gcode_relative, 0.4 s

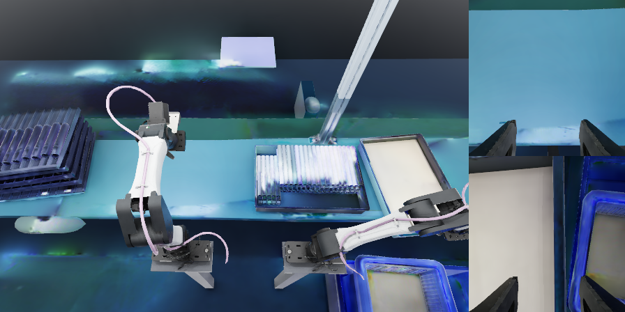R 115 -775 124, 17 -49 -86, -98 -11 -14, 40. L 337 259 368, 48 -1 -88, 0 -100 1, 41. Camera -185 26 1155, 51 2 -86, 2 -100 -2

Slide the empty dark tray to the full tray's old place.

T1 G91 G1 X-0.2 Y0.9 Z-1.8 A0.5 B0.0 C-0.1 S40.7
T2 G91 G1 X0.0 Y0.0 Z0.0 A0.0 B0.0 C0.0 S40.7
